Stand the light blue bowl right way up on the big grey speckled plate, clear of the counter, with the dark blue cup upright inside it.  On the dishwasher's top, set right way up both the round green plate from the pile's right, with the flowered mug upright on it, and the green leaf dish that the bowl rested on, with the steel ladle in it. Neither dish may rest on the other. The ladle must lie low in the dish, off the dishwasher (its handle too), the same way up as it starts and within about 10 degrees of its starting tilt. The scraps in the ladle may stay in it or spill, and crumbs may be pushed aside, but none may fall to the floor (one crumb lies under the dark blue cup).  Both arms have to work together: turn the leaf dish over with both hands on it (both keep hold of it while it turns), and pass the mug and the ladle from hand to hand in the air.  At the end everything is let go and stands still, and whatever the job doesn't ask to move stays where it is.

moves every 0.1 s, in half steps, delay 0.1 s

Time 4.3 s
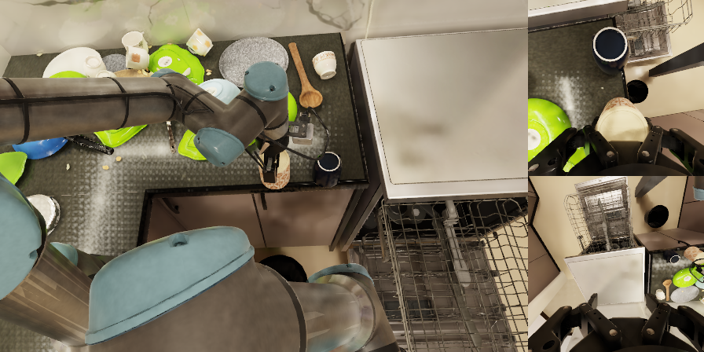C563 R607593314511587548401504515088 L496686350500600500484500401079

L500500500500500500460
L500500500500500500460
R491506506502502501500 L500488500
R483512513 L500476500
R456532530505508506500 L490442500499504502490
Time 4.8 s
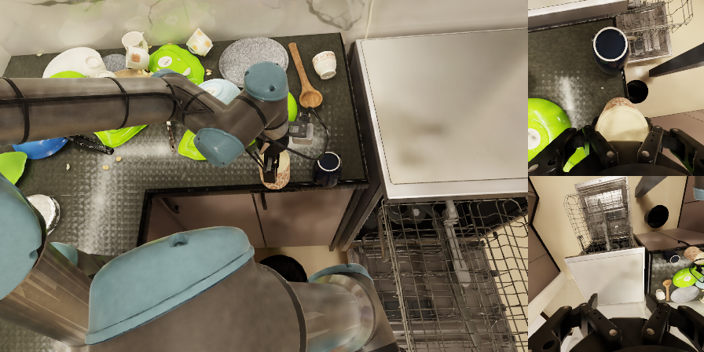C563 R607593314511587548401504515088 L496686350500600500485500401079

R433548548506512509500 L483408503502508501490
R401572569509518514500 L433402511502530501490
R375590588512522518500 L384406518500552500490
R357604599515524523500 L337424521500568500490
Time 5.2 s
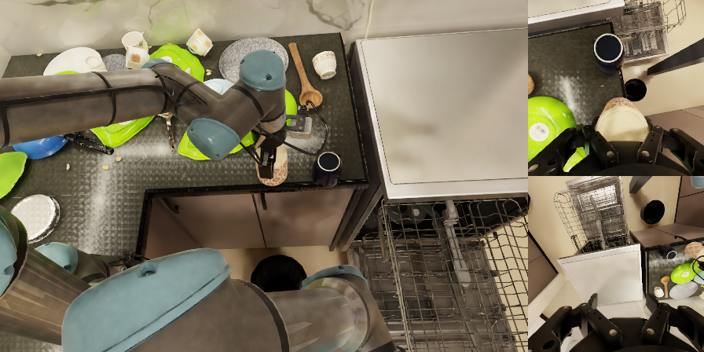C563 R600598320510586550402500519088 L493678350500600500480500402079

R345612606517526527500 L306440520500580500490
R337616607519524531492 L288452520500584500490
R333618609521524532492 L281460517501584498490
R330618607522522535488 L275466518501584498490
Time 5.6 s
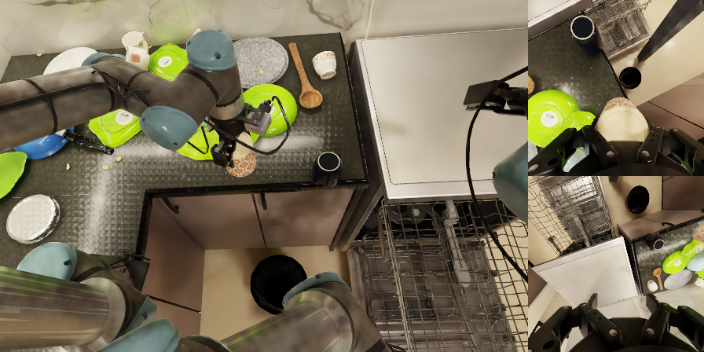C563 R583611332506583555405488529088 L472670353500600499451499413079

R327618607522520538488 L274472520501584498490
R324618605521520542490 L273478524503584500490
R322618604521518547492 L274484530502584501490
R318618599519518548490 L277490537500586500490
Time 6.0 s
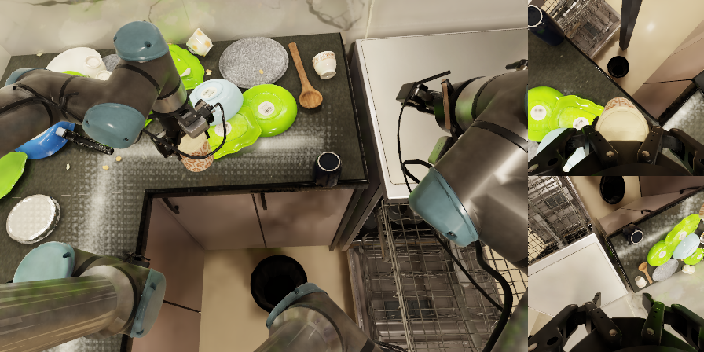C563 R563625346499578562411471535076 L445666356500600500424500435079

R316618595517520552491 L276494544500588500490
R314618588516520553490 L275502545498592499490
R312618584515522555492 L274508544498594499490
R310620576512524558491 L273514524498598499490
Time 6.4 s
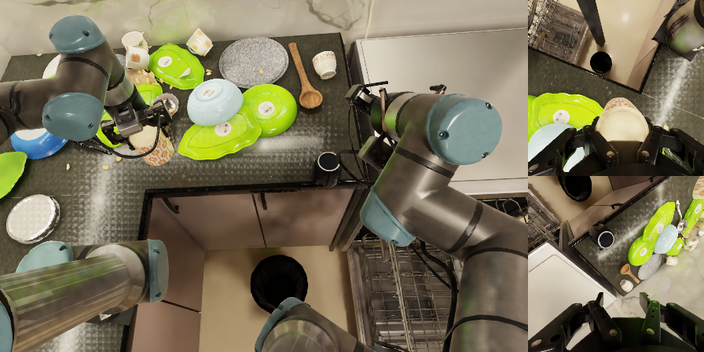C563 R541639358489572568422451539068 L418666361500600500406500466079

R308620569512526558492 L272520506498600499490
R309626560511528560491 L279528465498600499490
R308628552511530560492 L288532429500602500490
R310634538513530561490 L315540391502596501490
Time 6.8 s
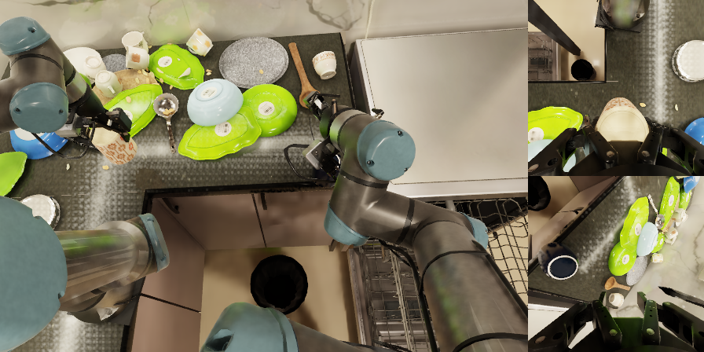C563 R519653367480565574441432543060 L393668362501600499400501504079

R312638525517532562491 L340548366504590501490
R320642504520530561495 L383562379504572501490
R327644484526530560500 L419576400502554501490
R352634483524524552500 L452576433502534501490
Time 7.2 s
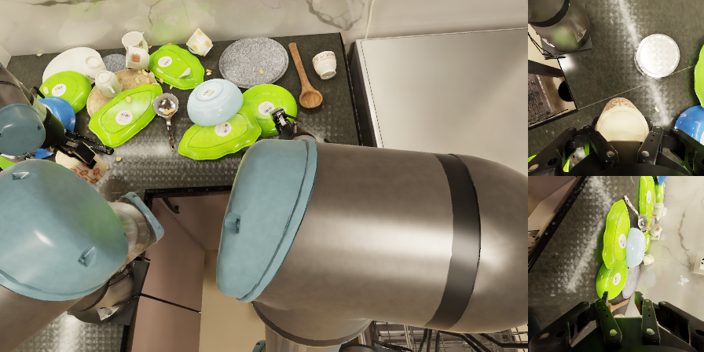C563 R497670371475554580465417545051 L374674350500600499407501538079

R377622486523520544500 L474572461502520501490
R414598497515512530500 L487556481502510501490
R443578511509508519500 L493546490
R467552511505504511500 L495530497
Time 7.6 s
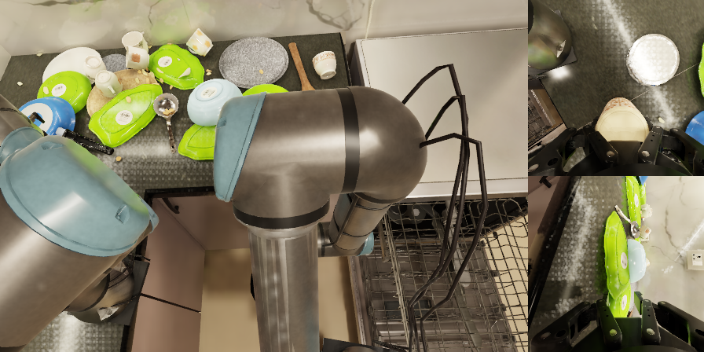C563 R481685370474541587485409539050 L369682344500600500412500548079

R483532510 L498518499
R493516507 L497508500500500500514
R497508505 L497504500500500500508
R499504502 L497500500500500500508
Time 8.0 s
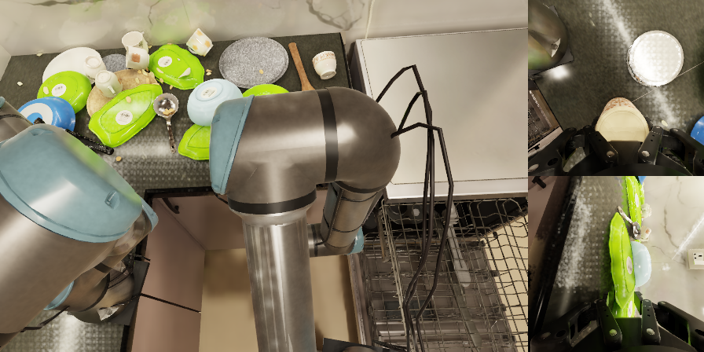C563 R478689371473539588489408538050 L369685343500600500412500548079

L497500500500500500508
L499500502500500500508
L500500500
hold
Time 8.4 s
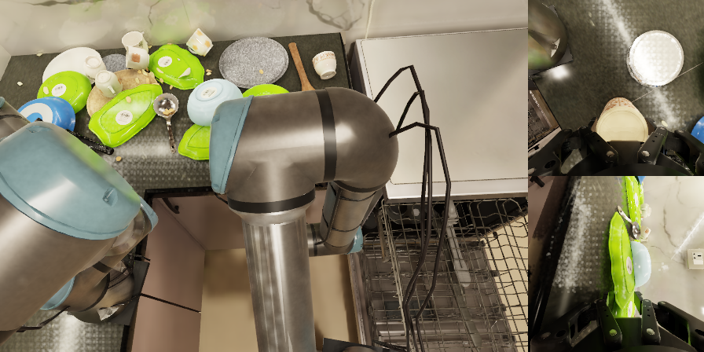C563 R478689372473539588489408537050 L369685343500600500412500548087

hold
R494504508 L500488500
R488504516 L500476500
R485504528 L500444500
R482504539 L500414500
R484504543 L524386515494506488500
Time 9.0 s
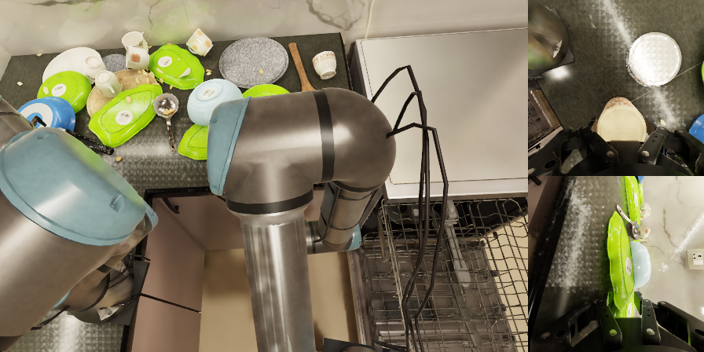C563 R477689373473538588489408537050 L369683343500600500412500548087

R500500500500500500500 L500500500500500500500
L500500500
R506500482 L495522497
R509500470 L496516495
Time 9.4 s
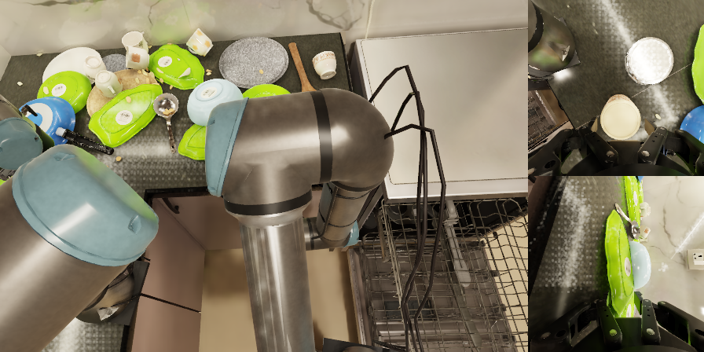C563 R476689375473538588489408537050 L369677344501600500413501549087

R510500473 L498508496
R508500479 L498504496
R505500486
R503500492
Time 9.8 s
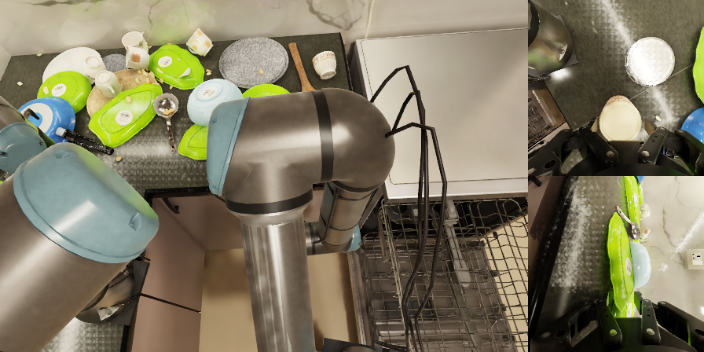C563 R477689372473538589489408537050 L369678344500600500412500548087

R502500494
R502500497
hold
hold
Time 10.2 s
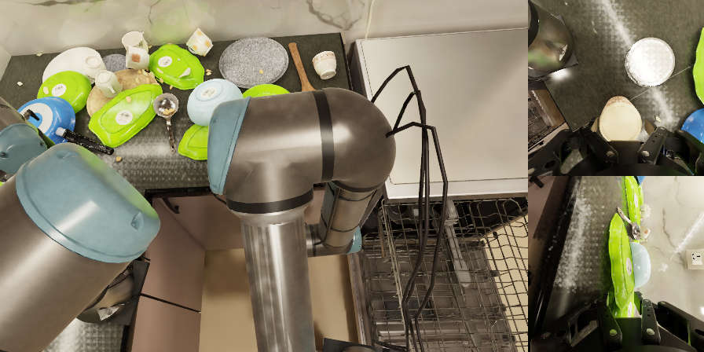C563 R477689371473538589489408537050 L369678343500600500412500548087

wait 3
R499498504496500499500 L502488501
R499496504491500496500 L502474501
R495496514490500497500 L506440505498502496500
R493494524491500496500 L513410509496502492500
R487494535494500498500 L559402535485512467500
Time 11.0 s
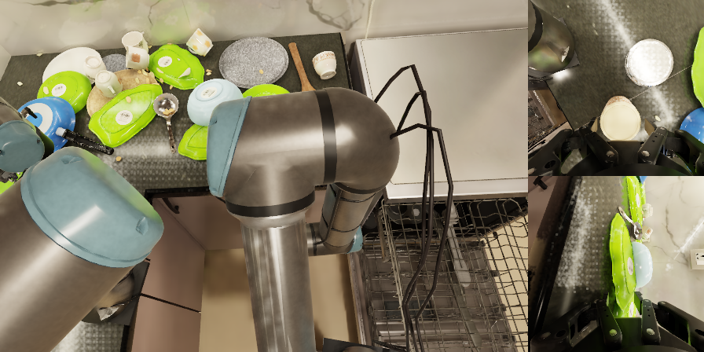C563 R477690371474542587488409540050 L369675343501600500413501548087

R486494544 L604400557475520443500
R485494546 L643406578463526422500
R485494546 L670410590454530410500
R489494536500500500460 L685410596447530405492
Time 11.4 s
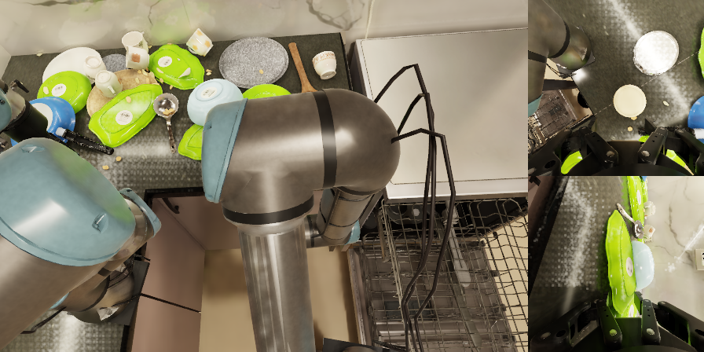C563 R476690376474544586488410542050 L379664349520598490418522553087

R491494526502500501460 L691410598443528405492
R496494516503500500460 L694412600437526406488
R497494510 L695412603435524409488
R498496506503500500463 L693414604433522412487
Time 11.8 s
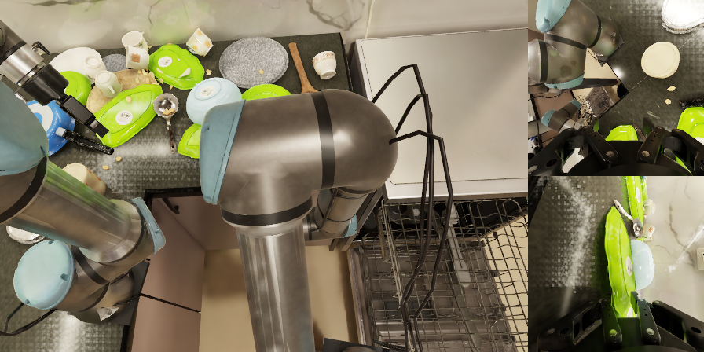C563 R475690379474544586488410542037 L398655359549581469439558554083

R498498506500500500479 L692414606429520417491
R498498503500500500481 L692416606427518423488
R499500502500500500481 L692416606426516428490
R500500500500500500482 L691418608426514435490
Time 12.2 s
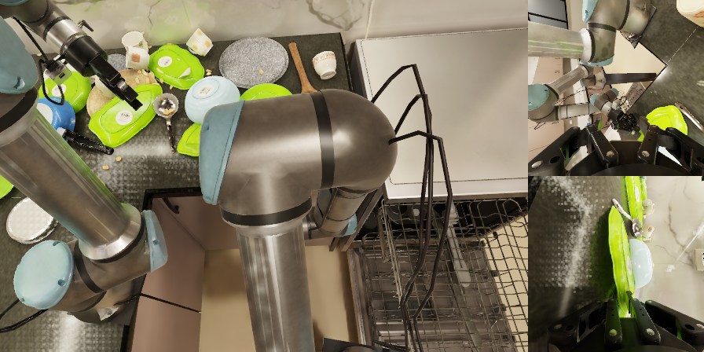C563 R475689379474543586487410541019 L424643373570541442474591534071

L691420608427512440491
L675428599435508451494
L661436591442506458500
L628452572453504469500
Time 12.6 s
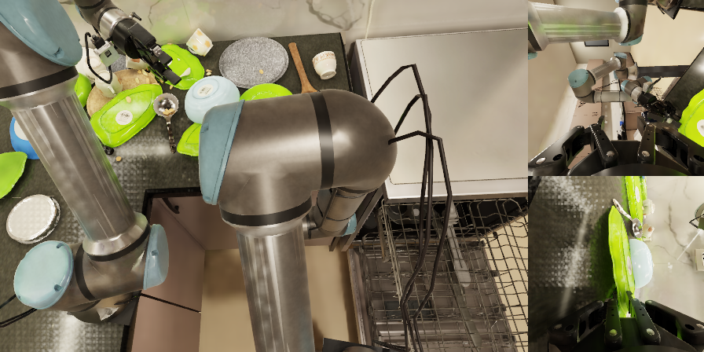C563 R475689379474543586487410541019 L446633385573504431501600506063

L598464556465502477500
L563478535478502486500
L539488521486502492500
L522494511494500495500
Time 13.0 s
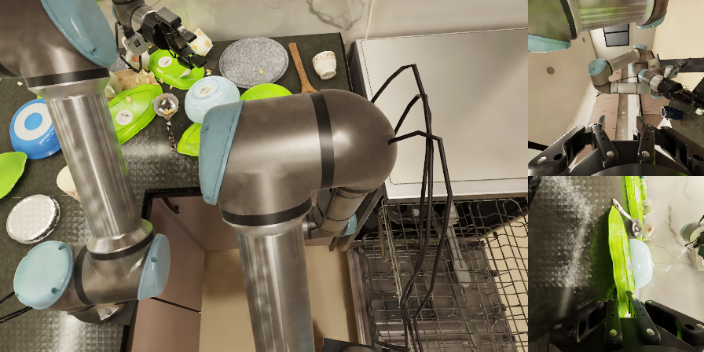C563 R475689379474543586487410541019 L459628393571485431511599490061

L511498505
L506500502
hold
hold
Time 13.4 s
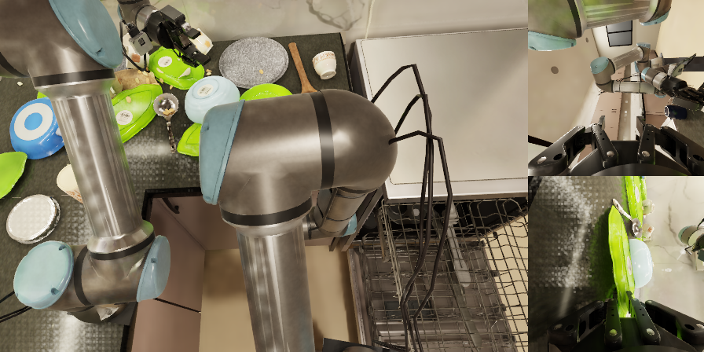C563 R475689379474543586487410541019 L461627394571482432513598488061

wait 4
R499494502506500502490
R500488500512500504490
R500470500530500509490
R501452498544500514490
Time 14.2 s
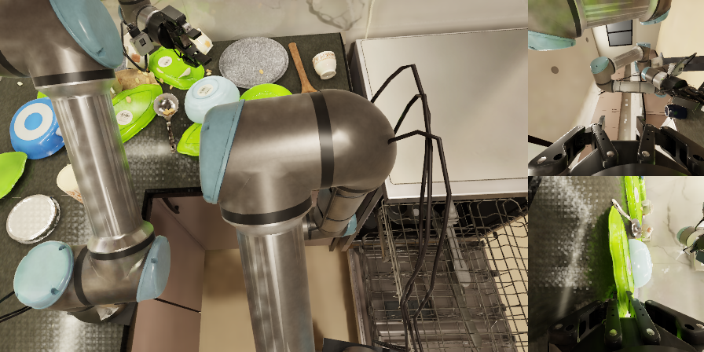C563 R475688379473541587488409539018 L461627394571482432513598488061

R502436494559500518483
R503424490566500521485
R508426471560500519488
R514430453553500516491
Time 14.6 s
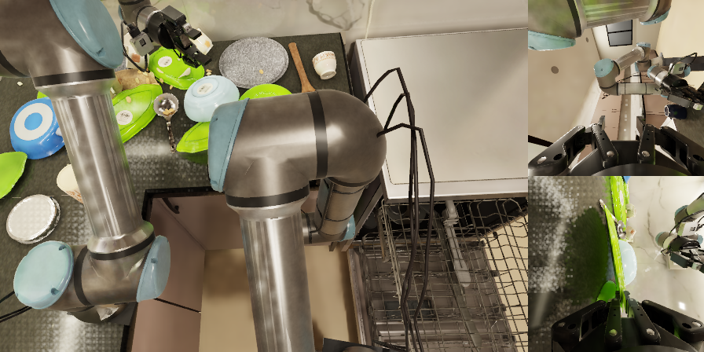C563 R475683379472524593493403523010 L461627394571482432513598488061

R521436434535500510493
R526438420521500505500
R524422419514500505500
R523402423512500504500
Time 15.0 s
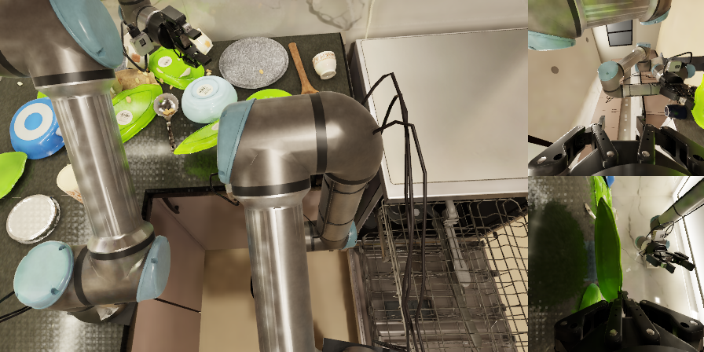C563 R477674372471503596499400503004 L461627394571482432513598488061

R528368441513494509500
R532344459516490516497
R546318477517478527497
R560302489518468537497
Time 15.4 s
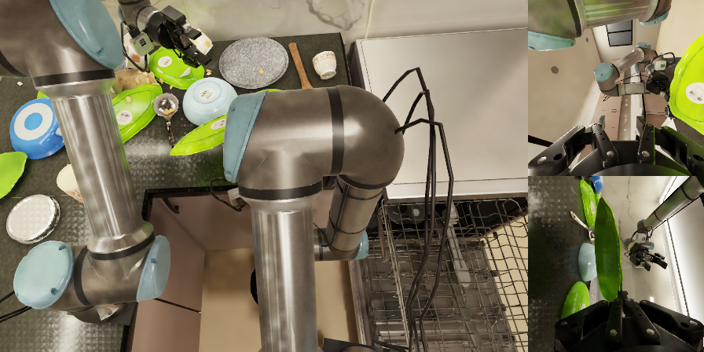C563 R480663365470498595502400499004 L461627394571482432513598488061

R572294495508456540497
R582290500499448539497
R566322521503444530497
R550352541513444519497
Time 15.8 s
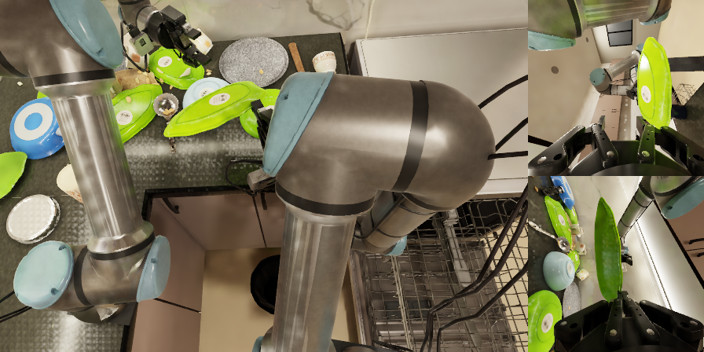C563 R488636365455486588520402495004 L461627394571482432513598488061

R528400547519454511497
R513438547522466504497
R505466533517478500497
R501486523511488498497
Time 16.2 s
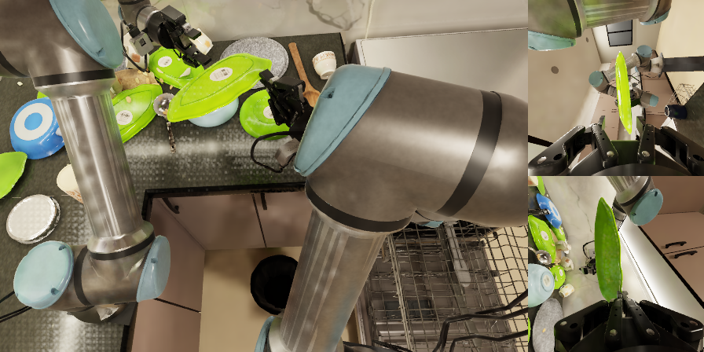C563 R492622370440478577528404494004 L461627394571482432513598488061

R501494513506494499497
R500498507
hold
hold
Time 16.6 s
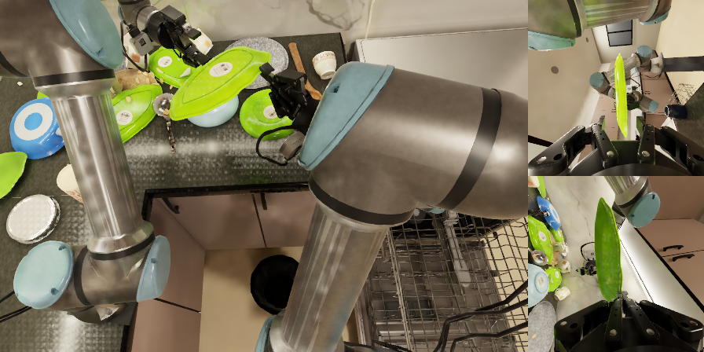C563 R492620372437476574527404492004 L461627394571482432513598488061

hold
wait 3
L505502494496498499500
L508506486491496499500
L519508470484490496500
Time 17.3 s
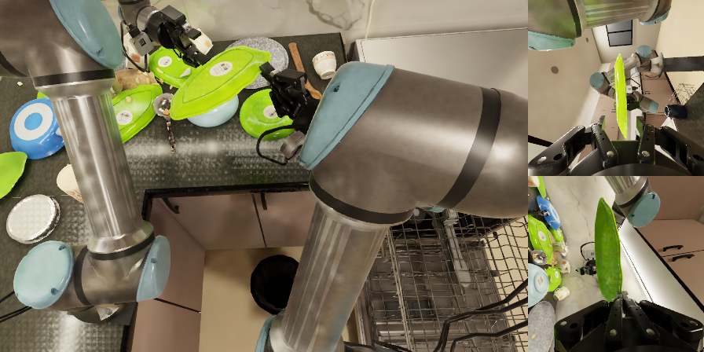C563 R492620372437475574527404491004 L461627393571482432513598487061

L529510457476484493500
L539504452479486495500
L545498451484490496500
L543492457490494497500
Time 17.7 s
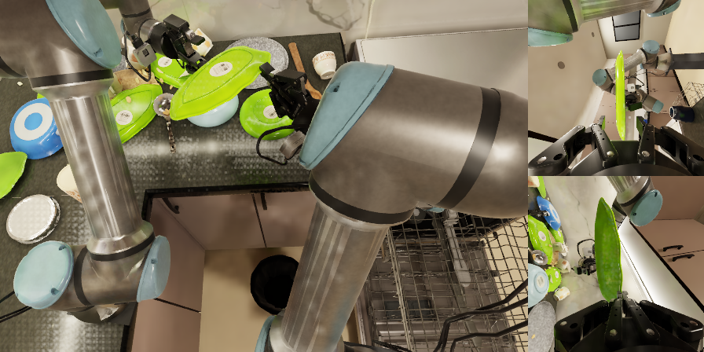C563 R492620372437475574527404491004 L463628390573476436516597481061

L541490463494496498500
L529492474497498500460
L520494482498500499460
L513496489500500500460
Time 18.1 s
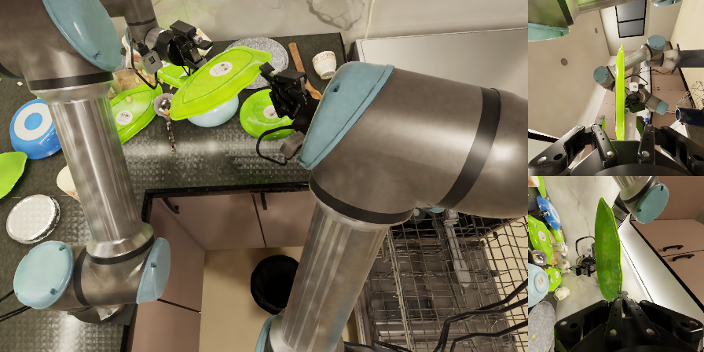C563 R492620372437475574527404491004 L468627385575473439517596478061

L507498493
L505498496500500500460
L502500497500500500464
L501500498500500500478
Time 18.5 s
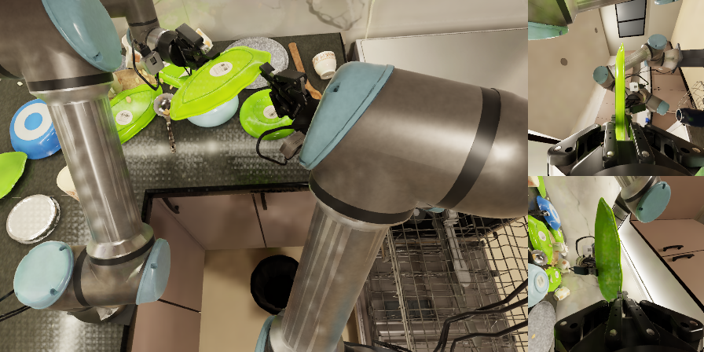C563 R492620372437475574527404491004 L469627384575473440517596478022

L501500498500500500478
L500500500500500500485
L500500500500500500485
R500500500500500500514 L500500500500500500485
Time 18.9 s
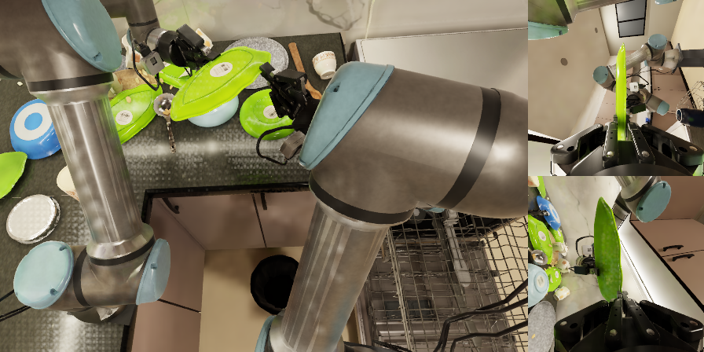C563 R492620372437475574527404491004 L470627384575472440517596478015

R500500500500500500511
R498500503497498498511
R494500508492494497511
R491500513487490493500 L500500500500500500486
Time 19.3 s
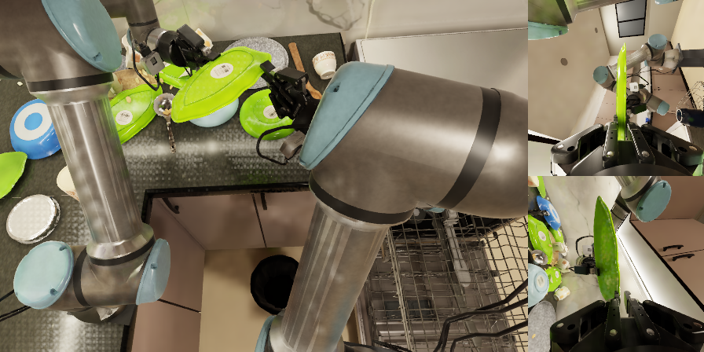C563 R492620373437476574527404492014 L470627384575472440517596478013

R486500519481486492500 L499502502500500500487
R488498521481486492500 L499502502500500500487
R500500500500500500500
R500500500500500500500
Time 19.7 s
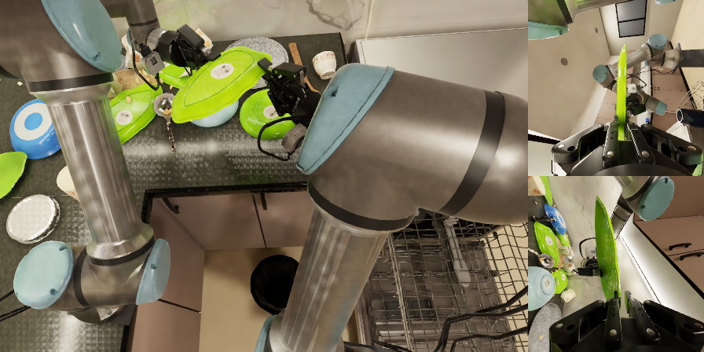C563 R491621374433482572525403499015 L470627384575472440517596478013

R502500497
hold
hold
hold
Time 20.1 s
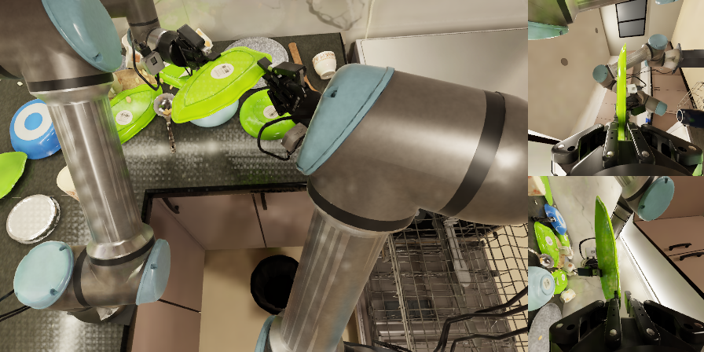C563 R491620374433482572525403499015 L470627384575472439517596478013

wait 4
R499502502496498499500
R497500505494496498500
R494500508491494496500
R493498510489492495500
R494496508491494496486
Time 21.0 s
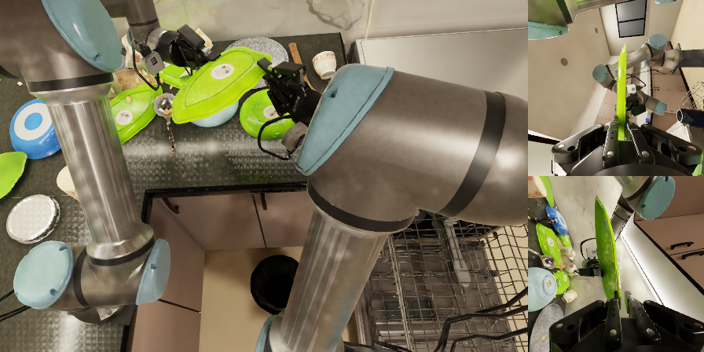C563 R491621375432484572525403501015 L470627384575472440517596478012

R495496506495494497486
R497494505498496499486
R498494503
R499494502500500500495 L500502500500500500487
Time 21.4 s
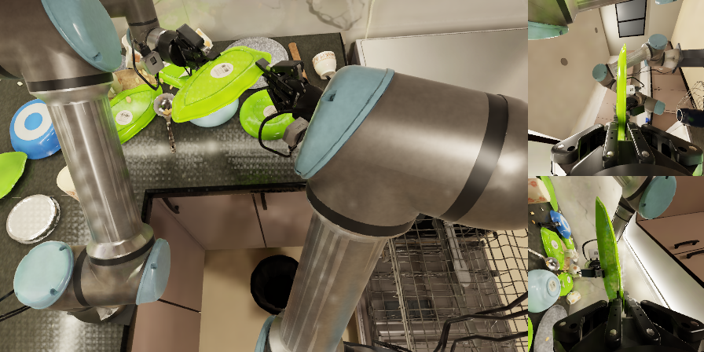C563 R490621376430487571523403505006 L469627384575472440517596478013

R500496500500500500495 L500502500500500500487
R500496500500500500495 L501502498500500500486
hold
hold
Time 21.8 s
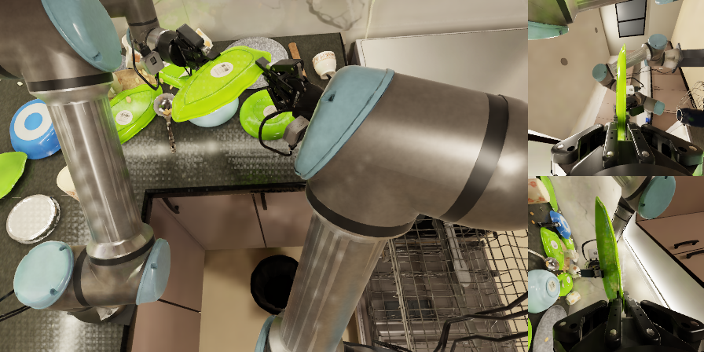C563 R490621376430487570523403505006 L469627384575472440517596478014

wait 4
R500502500497502505495 L500500500497502505490
R502504501491502509495 L500500500491502509490
R502508501479506519495 L502498501478506521490
R504510501468508531495 L502496501468508531490
R504516501452512547495 L500492503452512547490
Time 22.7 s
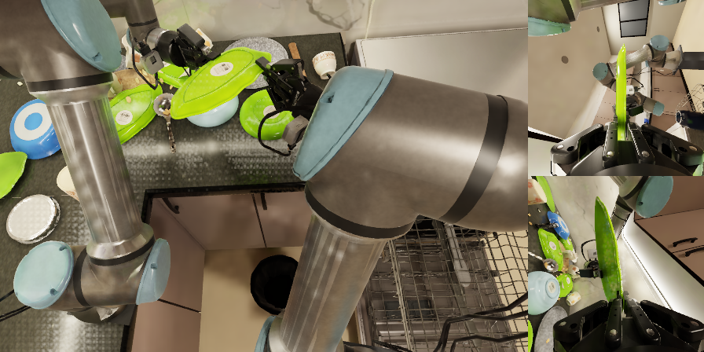C563 R490620376431487571525404507006 L470627384575473440515596475014

R504518501438516559495 L502490504440516560490
R504522498428518569495 L502490504430518570490
R502524497421520576495 L504490505424520576490
R500526493418520579495 L505490506420520578490
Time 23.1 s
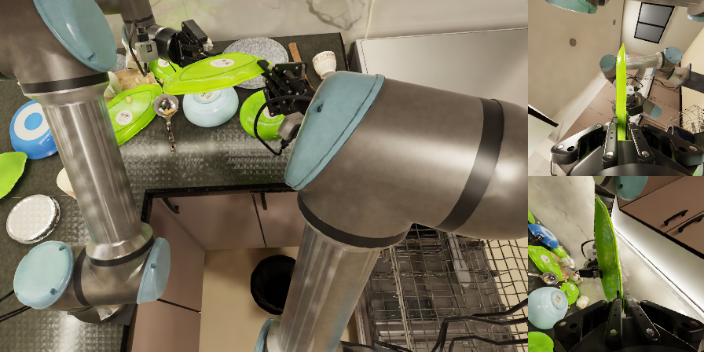C563 R491622376438490578548417527006 L470626384577476441490587452015

R499526492417520581495 L505490506417520581490
R497524490417520581495 L507492507417520581490
R494524488417520581495 L509492509417520581490
R492522487417520581495 L509494509417522581490
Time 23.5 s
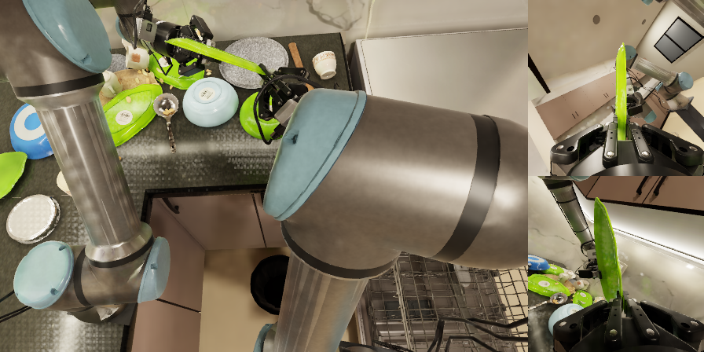C563 R491625375447499585574450545006 L470624385579482442461558429015

R491520486414522581495 L509496509417522581490
R490518483414522581495 L511498508416522583490
R488516482414522581495 L511498508416522583490
R487514481414522581495 L511500505416522583490
